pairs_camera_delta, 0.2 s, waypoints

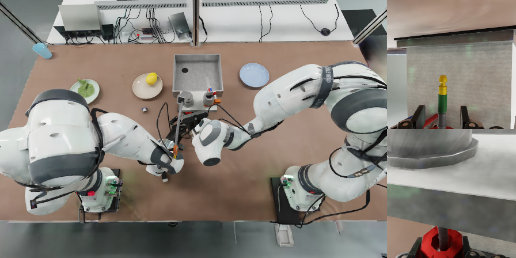R -26 -93 877, -28 -63 72, 95 -30 10, 43. L -35 -69 907, 47 -80 39, -88 -44 17, 40. Camera 937, -1 -35 -94

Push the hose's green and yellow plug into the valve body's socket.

R: grip=-40 | L: position x=+4 y=-6 z=+8 rotation rx=-1.1 ry=-0.5 rz=+1.4 grip=-1
